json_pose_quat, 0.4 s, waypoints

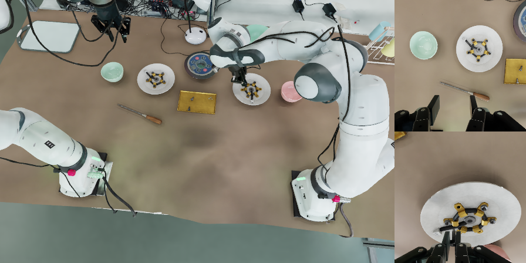R 471 -198 104, -18 -51 -84, 93 -36 2, 12. L 422 352 384, 0 0 -100, 2 -100 0, 46. Camera -230 -12 1044, 40 3 -92, 9 -100 1
{"right": {"position": [0.471, -0.198, 0.104], "rotation": [0.166, 0.791, 0.542, -0.229], "gripper": 0.012}, "left": {"position": [0.422, 0.352, 0.384], "rotation": [0.001, -1.000, -0.012, -0.002], "gripper": 0.046}}

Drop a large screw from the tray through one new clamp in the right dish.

{"right": {"position": [0.482, -0.191, 0.082], "rotation": [0.191, 0.761, 0.562, -0.263], "gripper": 0.000}, "left": {"rotation": [0.002, -1.000, -0.012, -0.001], "gripper": 0.045}}
